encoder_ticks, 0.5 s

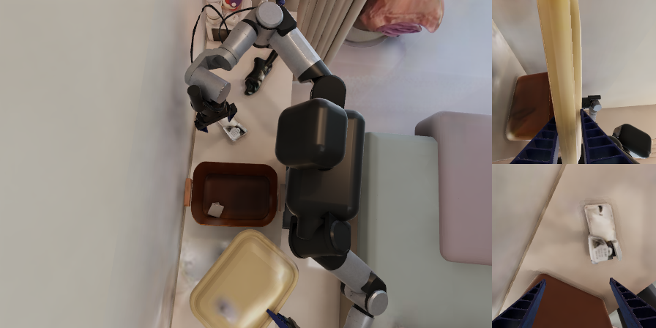R joints -93 -67 63 -107 -105 89 29, 346 -140 166, 2 8 -100, -82 -57 -6, 89. L joints 44 32 63 -80 155 105 92, 94 459 236, 84 -53 7, -6 4 100, 27. Camera 200 178 1227, 2 -17 -98, -99 -13 0
986,1282,2767,830,852,3056,2376,89,2549,2414,2761,1138,3812,3238,3090,27

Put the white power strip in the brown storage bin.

1126,1214,2834,812,917,2968,2161,90,2549,2414,2761,1138,3812,3238,3090,0
